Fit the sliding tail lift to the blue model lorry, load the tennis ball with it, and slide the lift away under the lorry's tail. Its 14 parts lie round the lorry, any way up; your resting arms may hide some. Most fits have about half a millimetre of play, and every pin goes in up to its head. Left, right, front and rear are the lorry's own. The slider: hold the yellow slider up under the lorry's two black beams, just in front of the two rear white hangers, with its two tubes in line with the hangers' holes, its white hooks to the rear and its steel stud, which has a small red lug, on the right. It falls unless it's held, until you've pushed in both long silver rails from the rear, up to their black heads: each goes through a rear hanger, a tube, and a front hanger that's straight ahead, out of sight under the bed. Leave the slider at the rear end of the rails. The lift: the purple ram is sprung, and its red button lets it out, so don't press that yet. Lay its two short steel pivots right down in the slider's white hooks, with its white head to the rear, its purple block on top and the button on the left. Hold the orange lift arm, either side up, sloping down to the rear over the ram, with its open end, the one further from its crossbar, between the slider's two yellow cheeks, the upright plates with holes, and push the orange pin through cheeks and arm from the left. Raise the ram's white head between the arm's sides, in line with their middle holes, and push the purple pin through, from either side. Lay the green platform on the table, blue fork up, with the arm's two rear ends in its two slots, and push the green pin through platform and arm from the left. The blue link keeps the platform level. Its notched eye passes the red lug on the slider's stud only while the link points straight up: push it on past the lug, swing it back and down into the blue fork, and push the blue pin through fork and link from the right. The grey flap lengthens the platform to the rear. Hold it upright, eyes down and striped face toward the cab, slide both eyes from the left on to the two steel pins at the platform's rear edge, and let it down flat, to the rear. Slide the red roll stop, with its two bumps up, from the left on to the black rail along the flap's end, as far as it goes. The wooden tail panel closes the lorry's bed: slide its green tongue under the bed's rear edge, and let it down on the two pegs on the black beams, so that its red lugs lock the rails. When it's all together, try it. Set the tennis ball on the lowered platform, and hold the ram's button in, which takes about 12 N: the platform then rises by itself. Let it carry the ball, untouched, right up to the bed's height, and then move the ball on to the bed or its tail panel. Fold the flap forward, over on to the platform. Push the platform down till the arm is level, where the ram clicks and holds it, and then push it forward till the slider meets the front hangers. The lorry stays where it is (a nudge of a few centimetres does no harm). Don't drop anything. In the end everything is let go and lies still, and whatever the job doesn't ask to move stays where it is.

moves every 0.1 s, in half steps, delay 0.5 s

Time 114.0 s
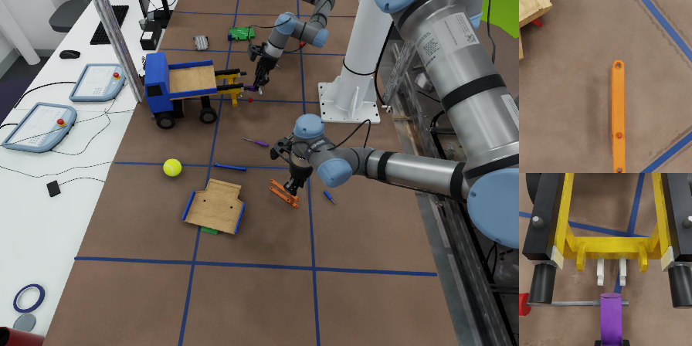C555 R495726535461592492481500598021 L533717390500600501565499576041

hold
hold
hold
hold
hold
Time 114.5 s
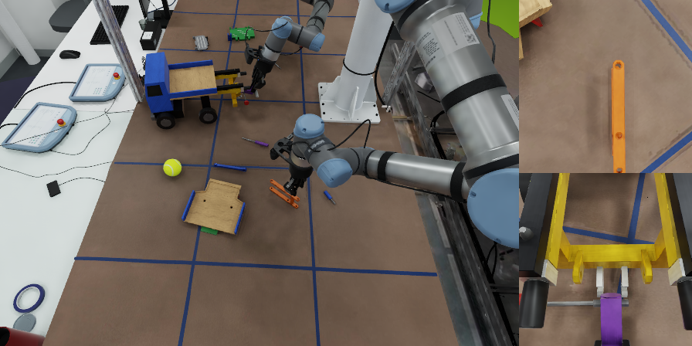C555 R492728535460591492482501598021 L533717390500600501565499576041

hold
R498504500
R494508498500502502490
R490514498500502506490
R486518499502504508490
R484520497502504508490
R486522497502504508490
R486520497500504508490
R486518497500502508490
R488518497500502506490
R488516497500500506490
R490516496
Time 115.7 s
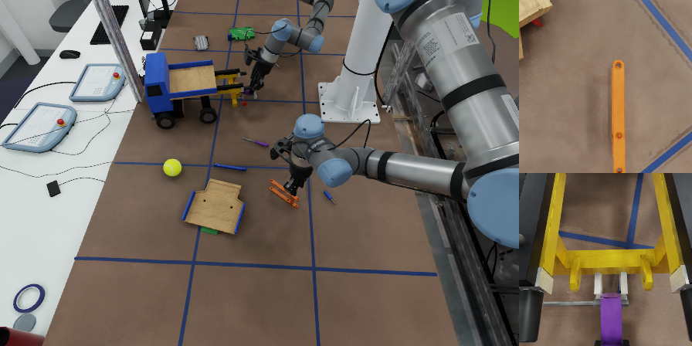C555 R490730534457590493484500599021 L533717390500600501565499576041

R490516496498500506490
R492514496
R494512496
R496510498
R498506498
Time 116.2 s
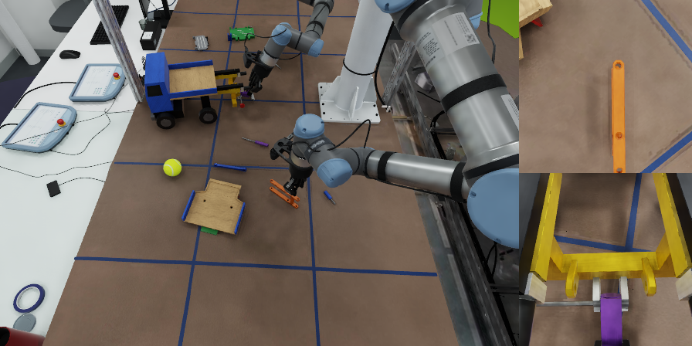C555 R488733534454589494485499599021 L533717390500600501565499576041

R500504498
hold
hold
hold
R506496500502500494490
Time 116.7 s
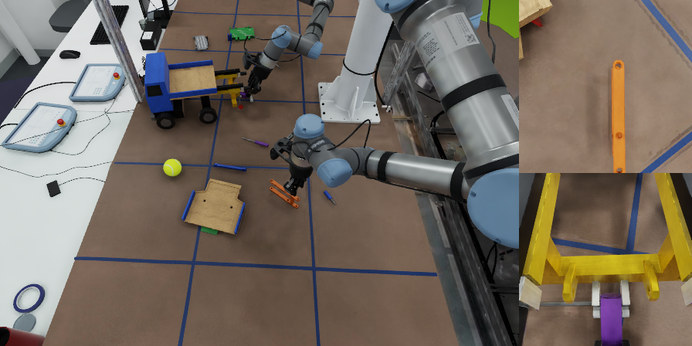C555 R486734534452587493485500599021 L533717390500600501565499576041

R510492502501500488490
R516484503503500480490
R520476505503498476490
R522472505503498478490
R526470505503498480490
R524470505503500484490
R522472505501500488490
R514476503502500492490
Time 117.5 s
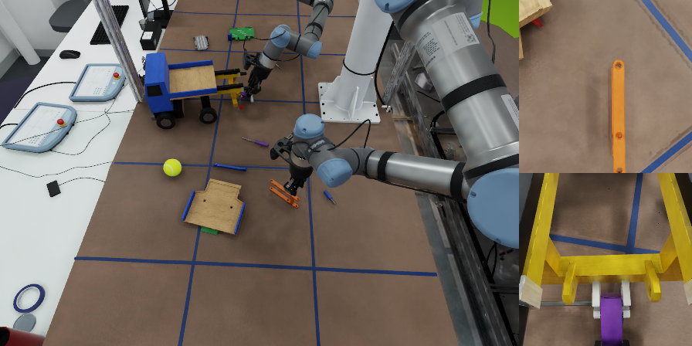C555 R487734534455589494485499599021 L533717390500600501565499576041

R508484502
R504490502
R500494502
R500494502
R498496502
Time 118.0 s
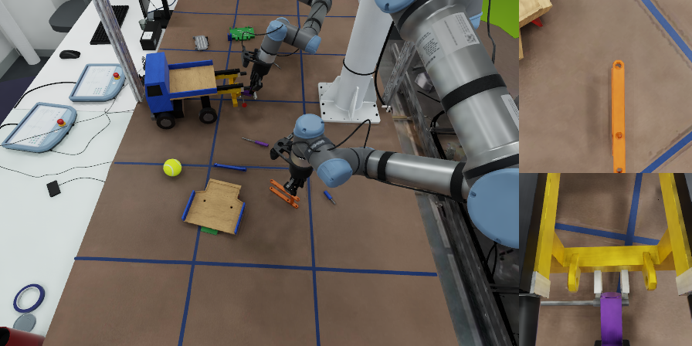C555 R491730534465593495485499599021 L533717390500600501565499576041

R498496502
hold
hold
hold
hold
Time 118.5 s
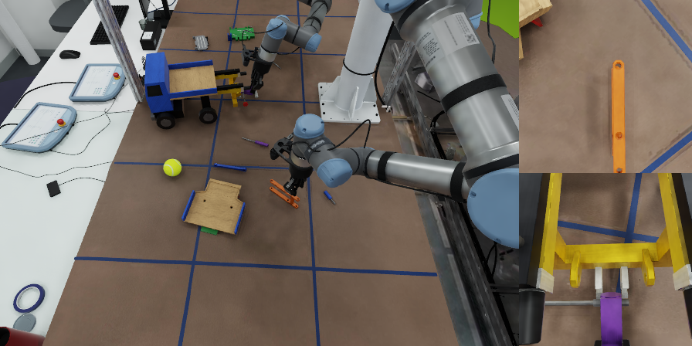C555 R492729534466594495484499599021 L533717390500600501565499576041

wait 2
R496506500
R494510498
R488514499500500502490
R484518497
R482518495498500504490
R482516495
R484516495498500506490
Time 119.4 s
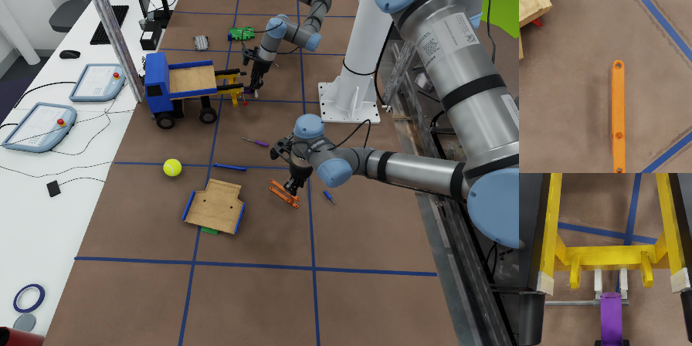C555 R491729534466594495484499599021 L533717390500600501565499576041

R484516495498500506490
R486514495498500506490
R486516497498500506490
R490514496
R492512496
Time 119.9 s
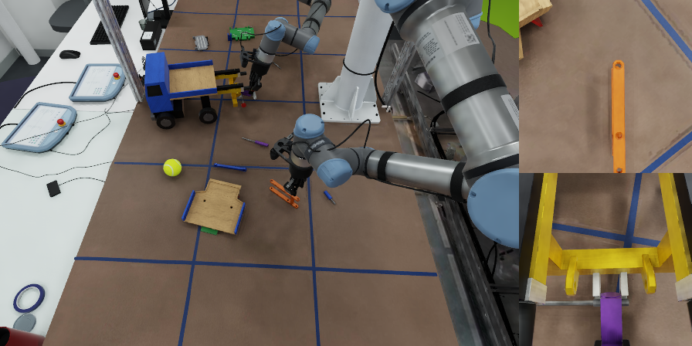C555 R490731534465594495485499599021 L533717390500600501565499576041

R494510496
R498506498
R498504498
hold
hold
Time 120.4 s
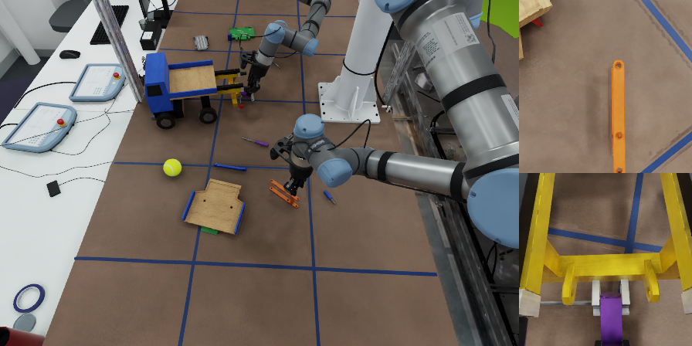C555 R487733534462592494484500599021 L533717390500600501565499576041

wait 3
R502500498500500502514 L502498500500500500495
R502500498500500500514 L502494500500500500495
R502500500500500500514 L502490500498500500495
R502500500500500500514 L500488500
R504492500500500500509 L500490500
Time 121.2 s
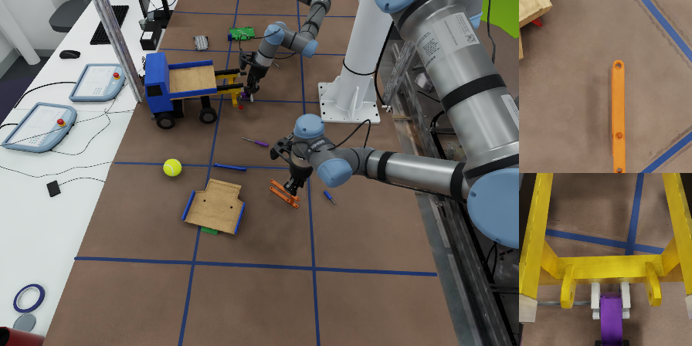C555 R486734534462592494485500599021 L533717390500600501565499576041

R508484502 L498494500
R514466501 L498496498
R520452505 L498496498
R522446507 L498496498
R524442507 L498498498
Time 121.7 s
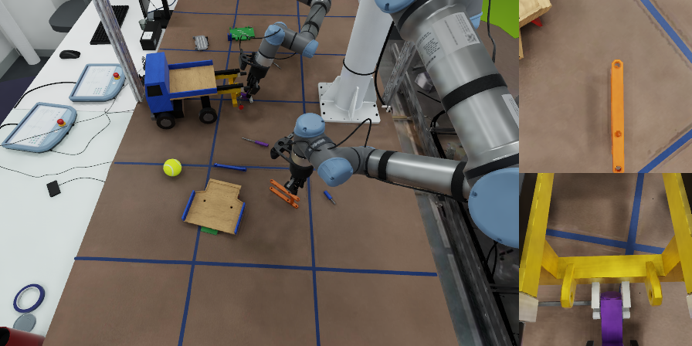C555 R486734534461592494485500599035 L534716390500600500565500576035

R522450507
R518458507
R512472505
R508482506
R504490506
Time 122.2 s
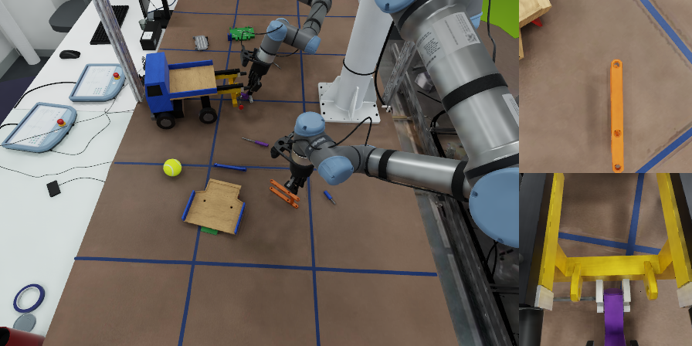C555 R489729533461592494485500599035 L534715390500600500566500576035

R502496504
R500498504
hold
hold
hold
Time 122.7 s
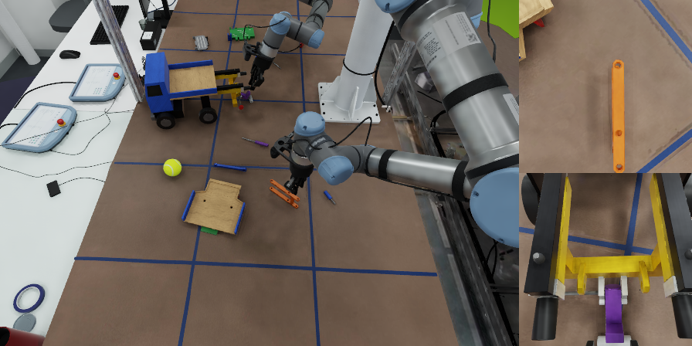C555 R491723534461592494485500599035 L534715390500600500565500576035

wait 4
L492502506
L487506513
L465514532
L446518547502500498500
L425526562
L411534574
L419546566
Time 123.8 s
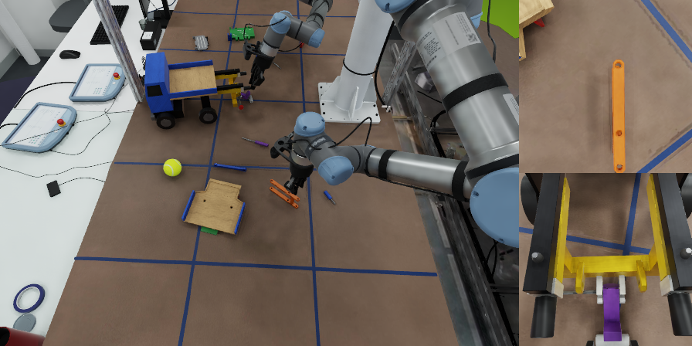C555 R491723534461592494485500599035 L533715390500600500565500576035

L433556555
L454564536
L473570521
L487562513
L494554508
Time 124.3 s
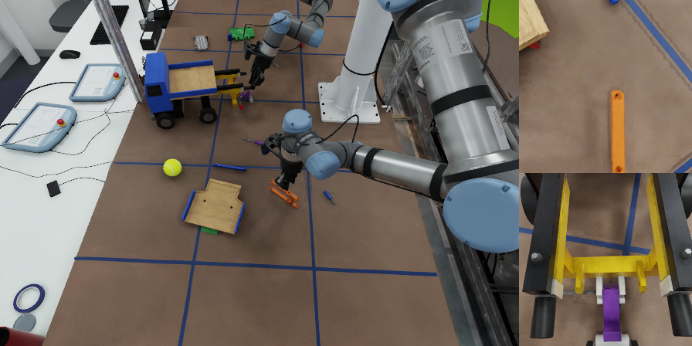C555 R491723534461592494485500599035 L525719397501600501565499576035

L498538506
L500524504
L500514502
L500506502
hold
